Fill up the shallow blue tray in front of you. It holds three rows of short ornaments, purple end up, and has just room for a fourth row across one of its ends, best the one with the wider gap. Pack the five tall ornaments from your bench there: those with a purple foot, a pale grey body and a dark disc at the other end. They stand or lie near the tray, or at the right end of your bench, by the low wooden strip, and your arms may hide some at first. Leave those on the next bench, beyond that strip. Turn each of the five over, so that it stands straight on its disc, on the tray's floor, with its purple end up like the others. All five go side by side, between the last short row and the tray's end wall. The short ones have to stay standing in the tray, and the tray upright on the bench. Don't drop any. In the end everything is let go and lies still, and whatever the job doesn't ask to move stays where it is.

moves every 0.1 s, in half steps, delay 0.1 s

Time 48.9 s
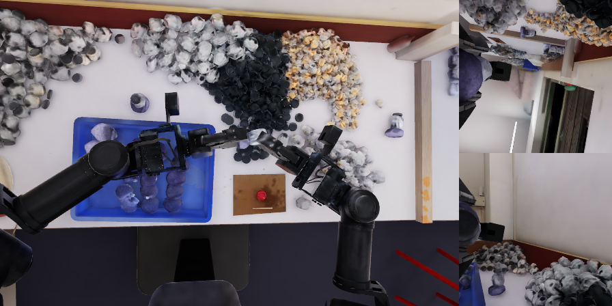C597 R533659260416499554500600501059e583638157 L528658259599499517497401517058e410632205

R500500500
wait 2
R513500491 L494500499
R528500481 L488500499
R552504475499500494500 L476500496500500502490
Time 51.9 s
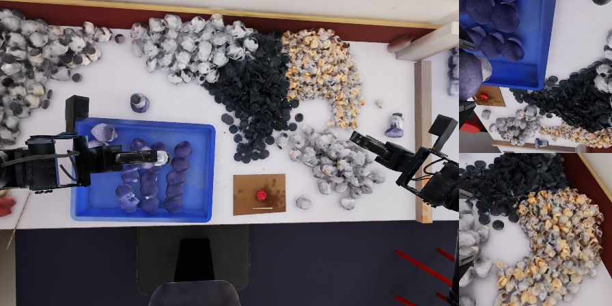C597 R607673260461579547585550486062e618608163 L470670246573568502568427508058e375601195

R565508510495500470500 L445510487502506524490
R555504511496500476500 L453508490502504518490
R553504511498500476500 L453508490502504518490
R565508510497500470500 L444510485500506524490
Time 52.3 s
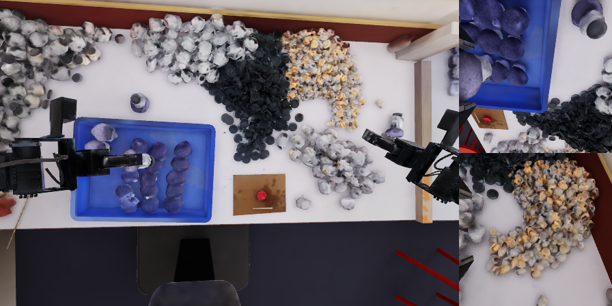C597 R618674261474586544592536485062e621605165 L461672245564577501577436505058e373597194

R553504509496500476500 L451508491502504520490
R553508509496500476500 L455508490502504518490
R565514512497500470500 L445512487500506524490
R553514509498500476500 L453508490500506520490
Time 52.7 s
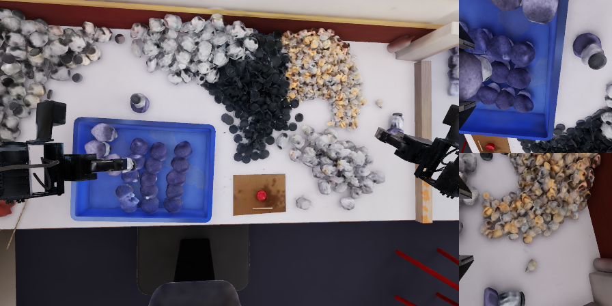C597 R632677263494591541598513484062e622602168 L449674242549587499587451502058e371593192

R549520509496500478500 L455506492502504518490
R559528510496500474500 L447510489502504520490
R555526511498500474500 L449510489502506520490
R547524510498500478500e494514519 L461506490502504516490
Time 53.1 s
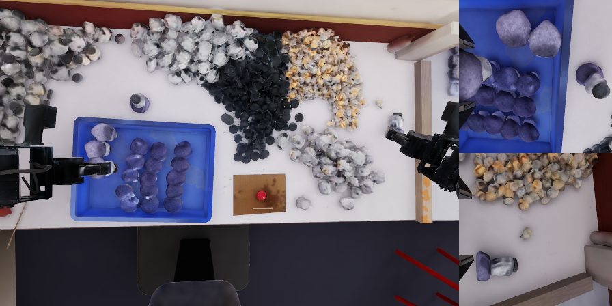C597 R644682264512591539599494484062e623601172 L438676240536593499593464498058e369590190

R537522509496500482500 L469504493501504512490
R525518510499500488500 L473506495499502512490
R523512510501500490500 L480504496499502510490
R521510506499500492500 L484502496501502506490
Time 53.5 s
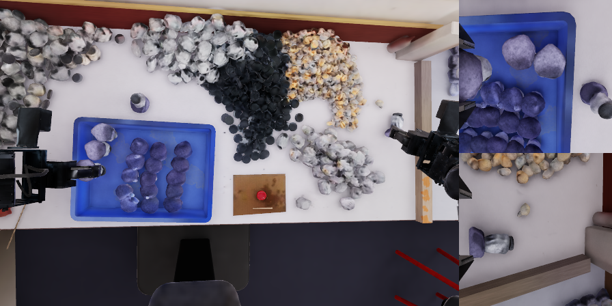C597 R652687265523590537597481485062e622603175 L432677238527596498596473496058e369588189

R515508505499500494500 L486502497
R511504507499500494500 L490502497500500504490
R511506505 L490502497
R511506505500500496500 L490502497500502504490
